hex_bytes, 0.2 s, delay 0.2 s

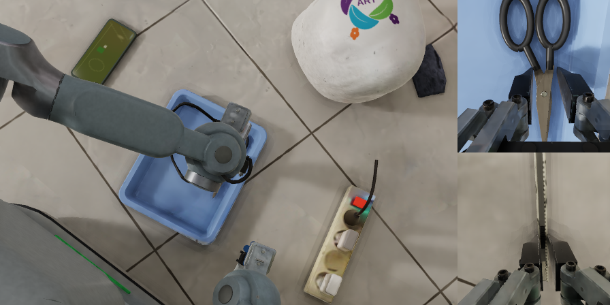R 25 1090 -40, 0 100 0, 93 0 -38, 9. L 2 1086 229, 7 98 16, 92 0 -40, 23. Camera 1102, 0 98 22, 100 0 0

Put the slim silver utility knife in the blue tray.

8077F377C800801802FFF8217EC744806802803C6D
